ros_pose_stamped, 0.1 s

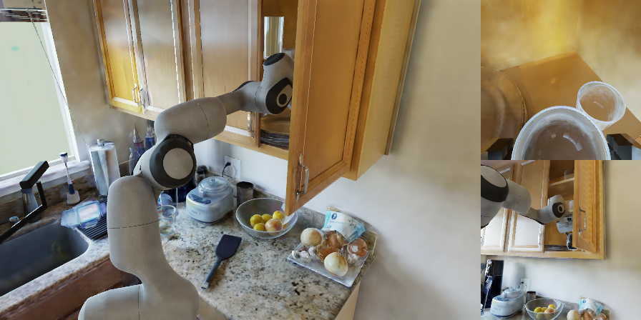R 728 -20 635, 61 -24 -75, -38 -93 -1, 74. Camera -247 -493 938, 70 59 -40, 64 -77 0
pose: {position: {x: 0.7282, y: -0.0197, z: 0.6348}, orientation: {x: 0.919, y: -0.182, z: 0.345, w: 0.061}}
gripper: {position: 0.0736}

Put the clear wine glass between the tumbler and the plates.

pose: {position: {x: 0.7326, y: -0.0188, z: 0.6235}, orientation: {x: 0.923, y: -0.179, z: 0.335, w: 0.064}}
gripper: {position: 0.0665}
